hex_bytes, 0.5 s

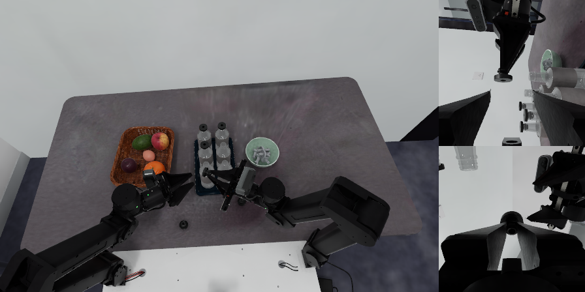R -34 705 322, -91 -13 38, -39 0 -92, 13. L -99 715 306, 88 3 47, 1 100 -8, 56. Camera 920, -1 86 51, 100 1 0

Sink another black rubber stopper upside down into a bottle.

7FC800805800800800FFF8098098E580180A80C5C1
